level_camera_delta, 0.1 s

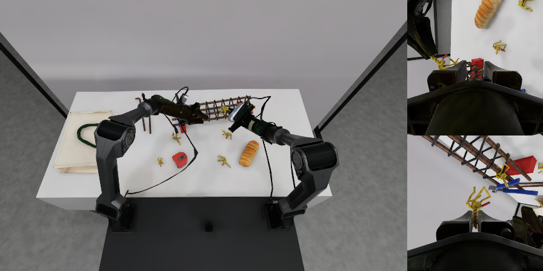R 125 753 568, -58 37 73, -64 34 -69, 6. L 5 790 553, 83 55 8, -54 83 -14, 26. Camera 1003, 1 86 51, 100 -1 0

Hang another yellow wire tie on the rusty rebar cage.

R535510530501501487495 L506502504515511505499
